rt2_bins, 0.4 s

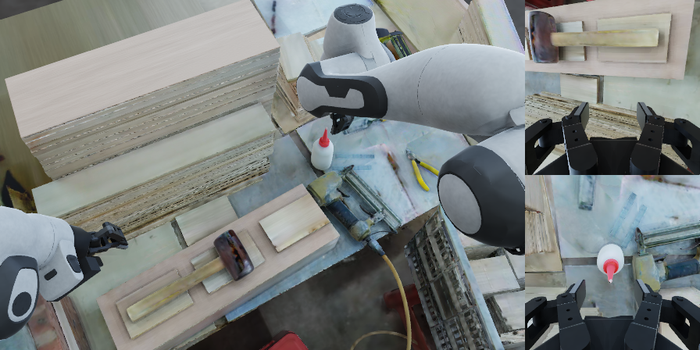R 709 -274 220, 0 0 -100, -98 -20 0, 55. L 493 269 269, 14 -31 -94, -24 91 -34, 55. Camera 156 48 1097, 45 -13 -88, -27 -96 0

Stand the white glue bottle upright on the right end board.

0 127 127 103 128 128 128 89 128 128 128 128 128 128 89
